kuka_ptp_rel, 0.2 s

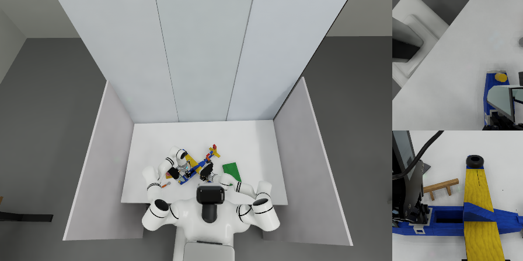R joints 28 112 -146 -87 10 53 36, 305 10 68, 37 33 -87, 66 -75 0, 48. L joints -51 -104 125 57 -64 -81 192, 295 131 74, -15 -12 -98, 74 65 -19, 7. Camera -90 41 1522, 46 2 -89, 0 -100 -2

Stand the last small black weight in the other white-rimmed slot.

R: GRIP(3.8)
L: PTP_REL {A1 -0.06, A2 -0.55, A3 0.12, A4 -1.22, A5 0.17, A6 0.69, A7 0.62}
L: GRIP(2.1)
